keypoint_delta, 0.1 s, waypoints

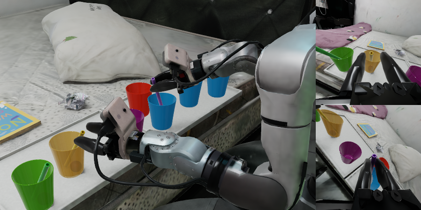R -8 356 758, -87 43 23, -1 -48 88, 7. L -141 377 573, -91 8 41, 40 -13 91, 36. Camera 513, 0 48 88, 100 0 0

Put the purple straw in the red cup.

R507458502496491508497498496 L536504492534520541503520518
